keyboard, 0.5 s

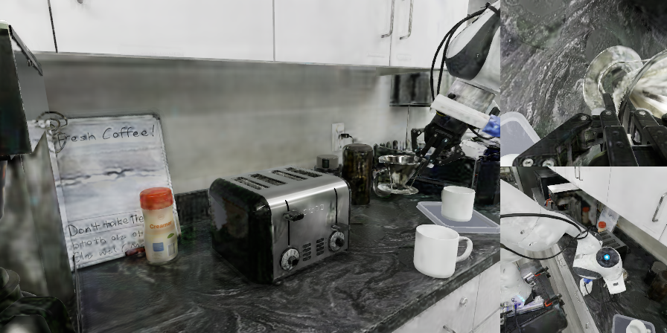R 425 185 757, -38 90 22, -77 -44 46, 12. Camera 375, -1 21 98, 100 3 0

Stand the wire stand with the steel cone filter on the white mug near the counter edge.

> r4 s50 q20 x12
